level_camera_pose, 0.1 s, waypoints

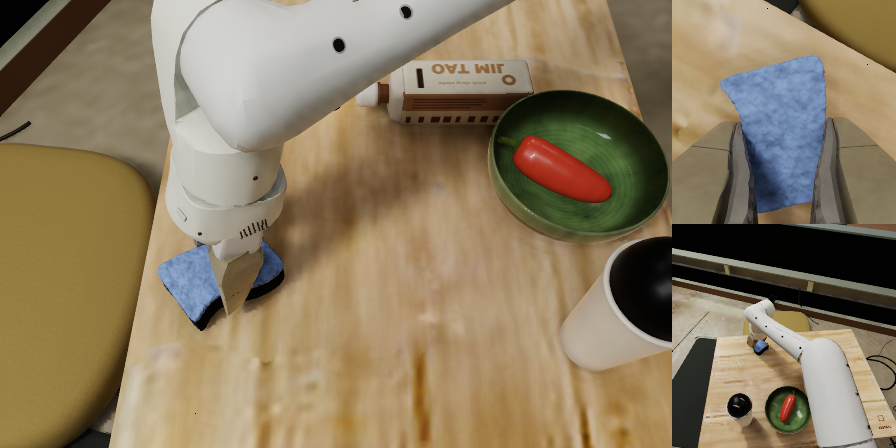R -122 530 226, -24 96 -12, -44 0 90, 65. Camera 559, 0 88 47, 100 0 0
R470633306476596488456500590065

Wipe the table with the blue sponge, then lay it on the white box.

R472633314477597489457500590055
